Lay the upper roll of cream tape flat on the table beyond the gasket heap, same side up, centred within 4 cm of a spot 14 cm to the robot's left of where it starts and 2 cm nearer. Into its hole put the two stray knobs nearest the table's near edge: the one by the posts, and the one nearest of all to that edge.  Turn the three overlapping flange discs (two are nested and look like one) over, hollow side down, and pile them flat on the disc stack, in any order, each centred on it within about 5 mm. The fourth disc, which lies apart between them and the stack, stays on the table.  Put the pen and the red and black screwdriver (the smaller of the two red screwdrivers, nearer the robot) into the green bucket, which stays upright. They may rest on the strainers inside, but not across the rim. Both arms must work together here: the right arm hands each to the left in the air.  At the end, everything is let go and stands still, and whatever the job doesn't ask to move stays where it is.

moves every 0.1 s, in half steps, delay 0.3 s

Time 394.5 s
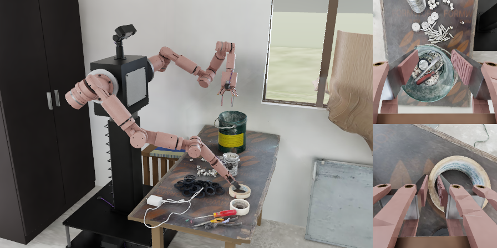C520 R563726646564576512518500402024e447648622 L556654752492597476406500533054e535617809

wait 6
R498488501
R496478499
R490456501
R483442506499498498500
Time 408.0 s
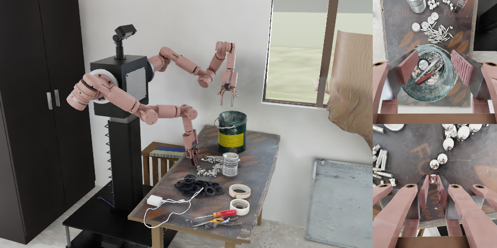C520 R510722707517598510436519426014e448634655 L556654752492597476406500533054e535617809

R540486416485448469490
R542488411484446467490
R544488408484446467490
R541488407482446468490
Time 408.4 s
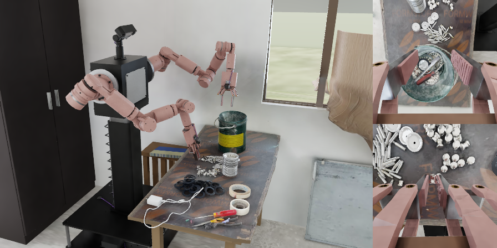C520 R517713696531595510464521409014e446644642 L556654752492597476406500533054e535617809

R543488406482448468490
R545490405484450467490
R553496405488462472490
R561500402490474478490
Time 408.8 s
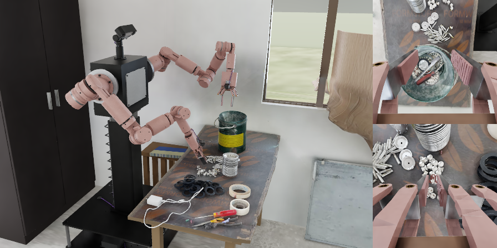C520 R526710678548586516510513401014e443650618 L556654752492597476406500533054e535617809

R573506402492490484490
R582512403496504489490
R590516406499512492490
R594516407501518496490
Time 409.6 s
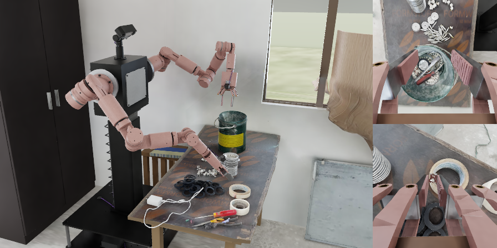C520 R558714639565575514521499402014e445646601 L556654752492597476406500533054e535617809

R513550508
R506538506
R503526503
R501516504
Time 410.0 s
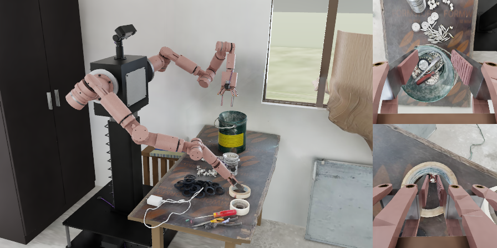C520 R566725634566575512518500402014e450643610 L556654752492597476406500533054e535617809

R501506502502500499514
R500500500500500500513
R500500500500500500511
hold
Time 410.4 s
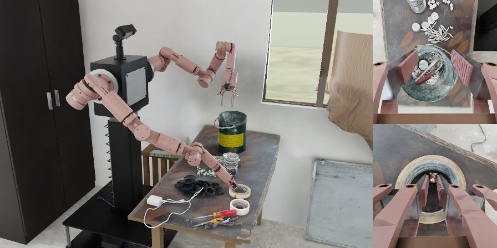C520 R567728635566574512519500402015e452642615 L556654752492597476406500533054e535617809

hold
hold
hold
R500488500
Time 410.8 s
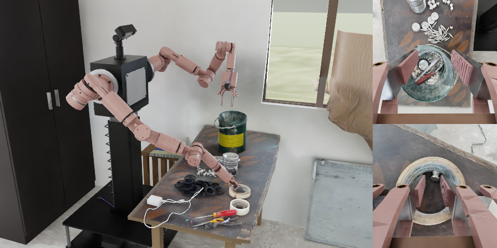C520 R567728635566574512519500402025e451642614 L556654752492597476406500533054e535617809

R497476499
R493454498
R487438500
R453446534496490501500
R418464567497484503500
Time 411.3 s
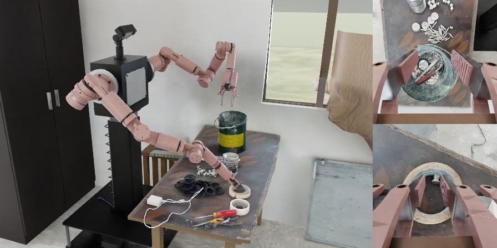C520 R567723636566574513518501402025e450643611 L556654752492597476406500533054e535617809

R402474582498482505500
R397478586498482505500
R403480592499484504500e469532503
R411482595499484504500e476532521
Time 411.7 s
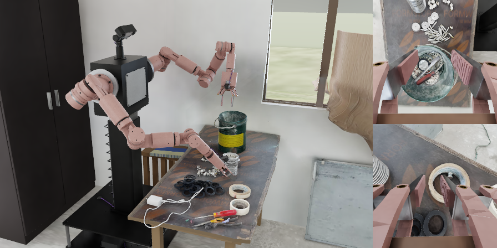C520 R555713646563576517525501403025e444647602 L556654752492597476406500533054e535617809

R423490606499490503500
R433494611498494501500
R443500620
R453504623
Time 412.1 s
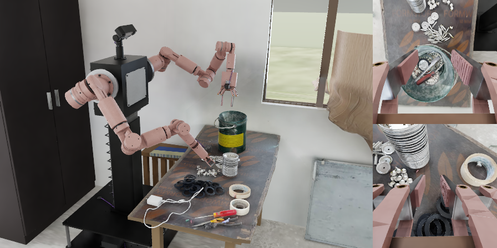C520 R533710667558578522536500407025e438653605 L556654752492597476406500533054e535617809

R452504628503500501505
R452506628503502501505
R454506627500502500505
R452506628
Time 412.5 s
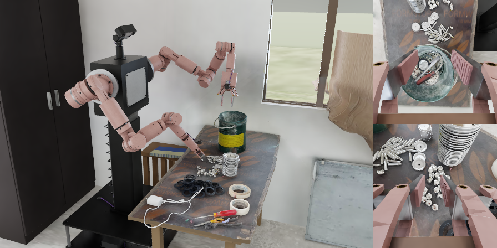C520 R523710689558578523537500407026e437656619 L556654752492597476406500533054e535617809

R474516611e479488597
R494530591e486478586
R513538555
R527536529
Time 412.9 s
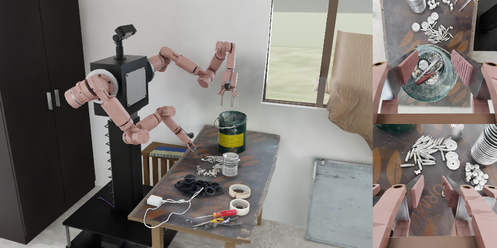C520 R515712714558578522535500406030e435655639 L556654752492597476406500533054e535617809

R520522508
R505504502
hold
hold
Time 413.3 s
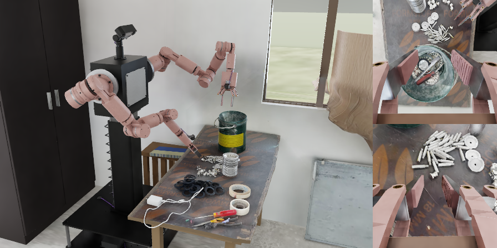C520 R517720724557579522535500406030e434651651 L556654752492597476406500533054e535617809

hold
R505504502
R511508502501500497500
R524516506503498497500
R535522509502498495500
R530524506
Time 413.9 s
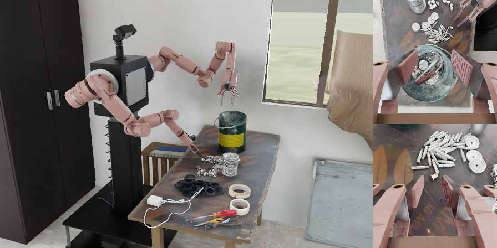C520 R519721725558578522536500407030e435650652 L556654752492597476406500533054e535617809

R519524506
R510518503
R503512503
R501506502
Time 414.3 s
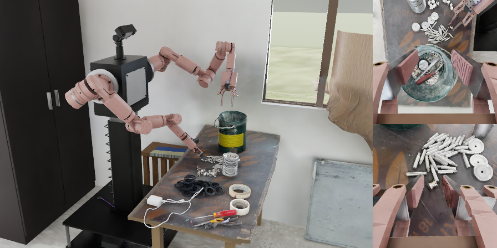C520 R524725726560577524537500407030e436647655 L556654752492597476406500533054e535617809

hold
hold
hold
R500502500
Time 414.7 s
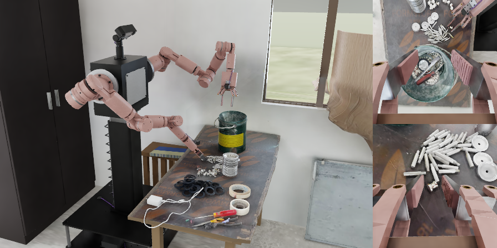C520 R525728727560577524537500407030e437645657 L556654752492597476406500533054e535617809

R500504500
R500504500
R500504500
R500504500
R500504500
R500504500
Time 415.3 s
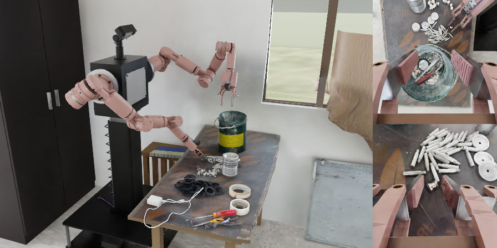C520 R525728727560577524536500407030e437645657 L556654752492597476406500533054e535617809

R500500500
hold
hold
hold
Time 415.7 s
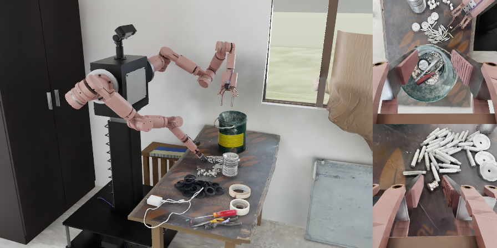C520 R525729727560577524537500407031e437645657 L556654752492597476406500533054e535617809

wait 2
R500498500500500500477
R500498500500500500477
R500500500500500500485
R500500500500500500490
R500500500500500500490
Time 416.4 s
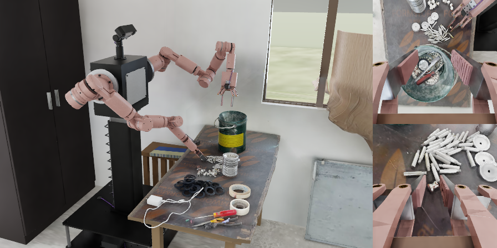C520 R525728727560577524536500407019e437645657 L556654752492597476406500533054e535617809

R500500500500500500490
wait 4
R497484499 L497504492
R496466499 L493510486500496500500
R495444487 L485522469500492500500
R494430472 L480530456500490500500
R505448426 L472540444500488500500
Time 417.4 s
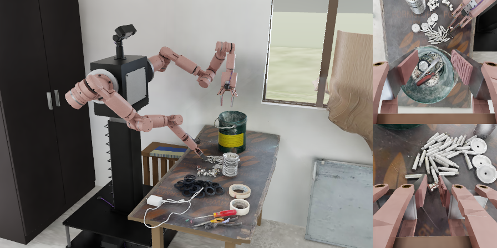C520 R525724727560576524536501407019e437646654 L555655750492597475405500532054e535618807

R514472385500498500490 L468546435502486499500
R519488357 L465548432502486499500
R522486358499500503490 L465548432500486500500
R521488357 L466550434501488502500
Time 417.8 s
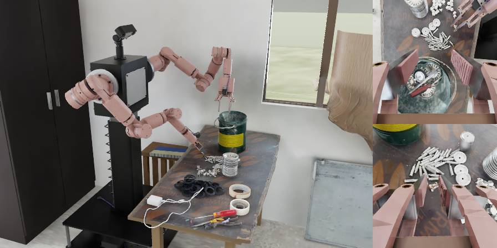C520 R525713716560576525537501407019e438652643 L551662740494597475403500524054e532623803

R522486358498500501490 L467552437503488501500
R529490360 L474558444504488499500
R538492363499504503490 L476564449505492496500
R554496372497510503490 L481570460507494495500
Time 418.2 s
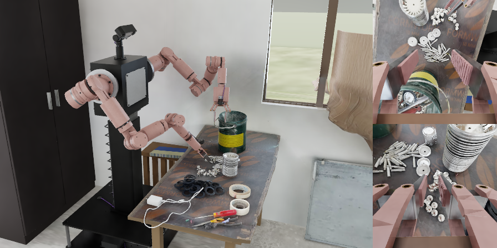C520 R530710684558578525538501408019e439655616 L544673724497597475401500512054e526630793

R568500380497512503490e513482472 L486574467507496495500
R582504390499516503490e524478496 L492580473509498495500
R593508397501522502490 L494586479511498494500
R592512406499520503490 L496586482511500494500
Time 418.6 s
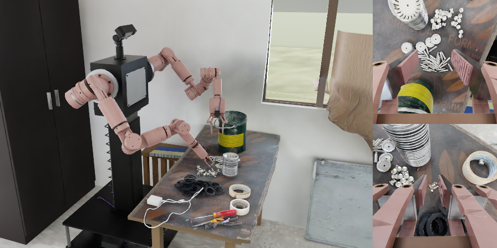C520 R538710660557579521534500406019e440652603 L541686716501598479400503507054e521634787

R587516416499516504490 L496586482511500494500
R560536455501510502490 L496578478507500495500
R537556491 L496570476505500496500
R517556505 L496556478
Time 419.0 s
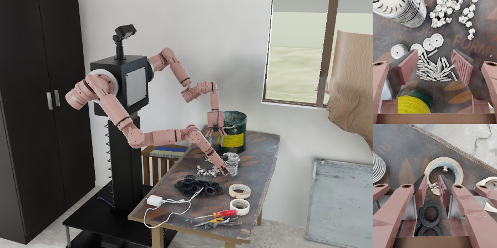C520 R557713638558581512521500402019e447645605 L540704711506599486400507506054e516638782

R505542507 L497546480
R503526503 L499532485
R501518502 L499518490
R501508502500500500514 L499508496
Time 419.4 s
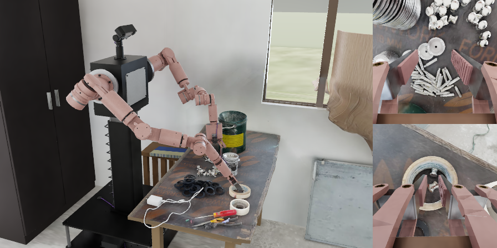C520 R564724634558581511518500402019e453640614 L540719706508599489401509505054e512638776

R501502502500500500508
R500500500500500500506
hold
hold
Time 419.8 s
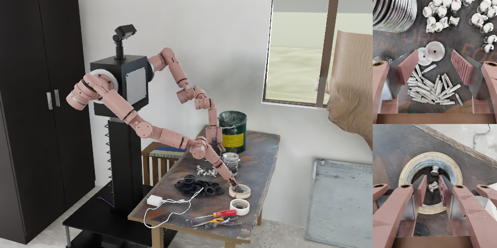C520 R564726634558581511518500402027e454639616 L540721704508599489401509505054e510638774

hold
R496488499
R493476498
R485454495
R476436494
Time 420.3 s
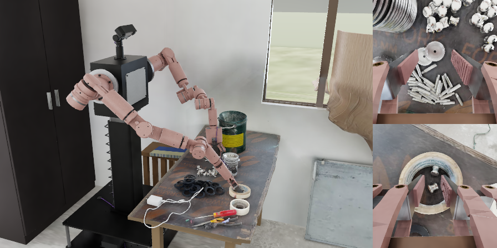C520 R565725635558581511518500402027e454639615 L540721704508599489401509505054e510638774

R480434492
R483442493
R490460495e491506486
R494476496e495506498
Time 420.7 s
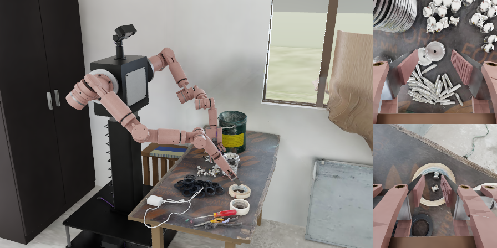C520 R561712635558580511518501402027e450642607 L540721704508599489401509505054e510638774

R496490499
hold
hold
hold
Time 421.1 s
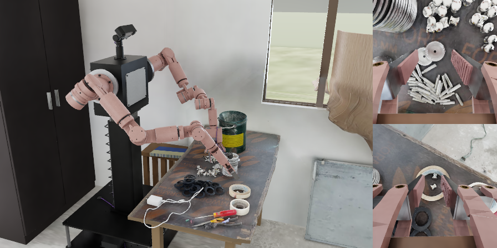C520 R559707634558580511519500402027e449643604 L540721704508599489401509505054e510638774

L501510496
L504520492
L502526493
L500526494
L499520498
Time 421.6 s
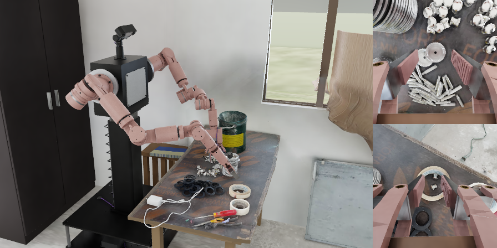C520 R559707634558580511519500402027e449643604 L540724704508599489401509505054e510637773

L500512500
L500506500
hold
hold
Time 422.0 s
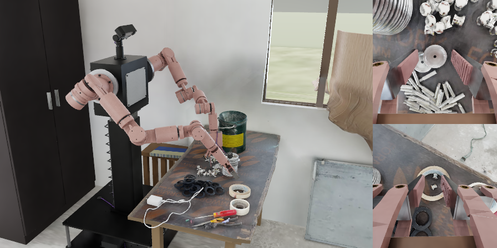C520 R559707634558580511519500402027e449643604 L540728703508599489401509505054e509637772

hold
L499500498
L499502498
L499504498
L500504500
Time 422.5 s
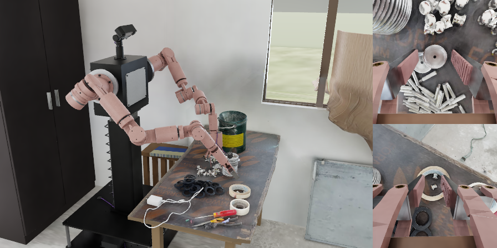C520 R559707634558580511519500402027e449643604 L540728703508599489401509505054e508637772

L500504500
L502504499
hold
L500504500
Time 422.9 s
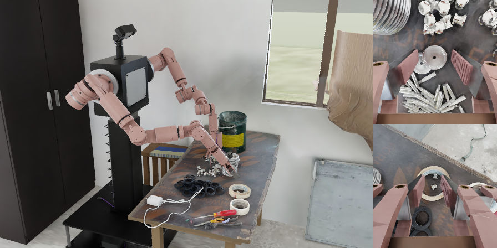C520 R559707634558580511519500402027e449643604 L540729703508599489401509505054e508637771

L499504498
L499504498
L499504498
L500500500
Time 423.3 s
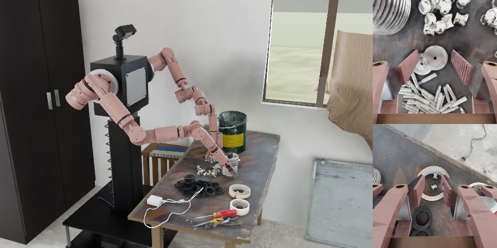C520 R559707634558580511519500402027e449643604 L540730703508599489401509505054e508636771

L500500500
hold
hold
L500498500
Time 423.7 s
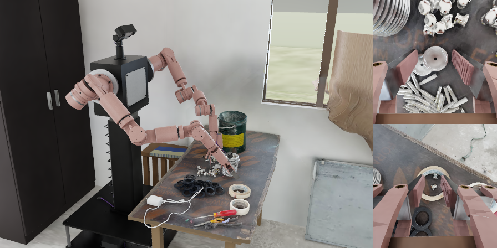C520 R559707634558580511519500402027e449643604 L540730702508599489401509506055e508636771

hold
L500498500500500500481
L500498500500500500481
L500500500500500500487
L500500500500500500495
L500500500500500500495
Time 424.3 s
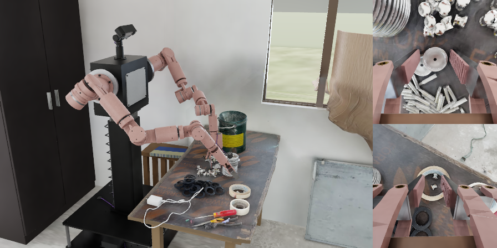C520 R559707634558580511519500402027e449643604 L540729702508599489401509506045e508636771

L500500500500500500495
L500500500500500500505
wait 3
L496500501
L492500503
L487500507
L482500509
L478502510
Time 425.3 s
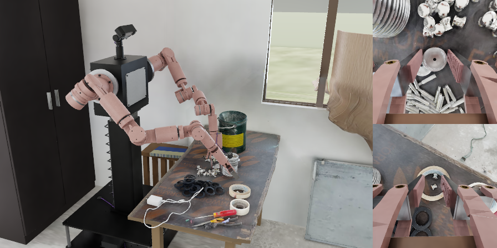C520 R559707634558580511519500402027e449643604 L540729702508599489401509506041e508637772

L478502510
L478502510
L479502507
L483502506
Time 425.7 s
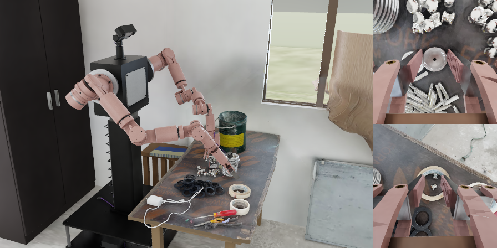C520 R559707634558580511519500402027e449643604 L535729704508599489401509506041e507641775

L486502507
L491500505
L494500502
L498500501500500500514
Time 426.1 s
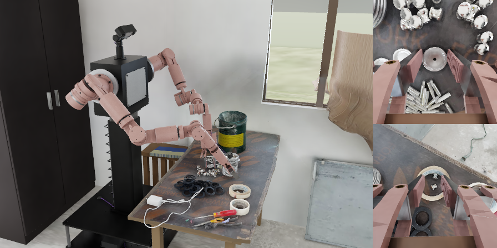C520 R559707634558580511519500402027e449643604 L532729705509599489401509506041e507644777

L500500500500500500509
L500500500500500500506
hold
hold
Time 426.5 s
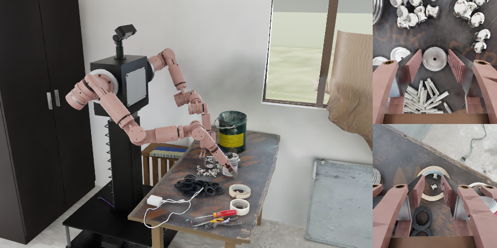C520 R559707634558580511519500402027e449643604 L531729706509599489401510506051e506645778

hold
L500492500
L500484500
L498486501503518501500
L498490501503534503500
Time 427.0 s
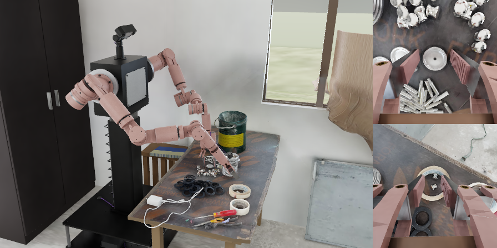C520 R559707634558580511519500402027e449643604 L531729706509599489401510506051e507645778

L501496502504548505500
L501502502506556506500
L501502502506558506505
L498500501505558507505
